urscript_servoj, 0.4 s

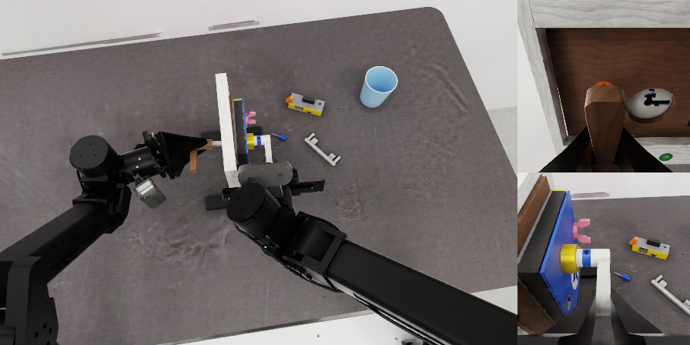R joints 49 96 67 -11 44 31, 380 -54 175, 87 -5 -49, -6 -100 -1, 11. L joints -10 119 64 53 70 92, 437 70 173, 20 -98 -1, 0 1 -100, 17. Camera 149 -6 747, 35 -4 -94, -14 -99 -1
servoj([0.8496, 1.6804, 1.1646, -0.1981, 0.7633, 0.5482]) # right
rq_move(224) # right
servoj([-0.1776, 2.0719, 1.1195, 0.9206, 1.2178, 1.6080]) # left
rq_move(206) # left

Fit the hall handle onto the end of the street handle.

rq_move(255) # right
servoj([-0.2090, 2.0762, 1.1252, 0.9222, 1.1814, 1.6034]) # left
rq_move(255) # left
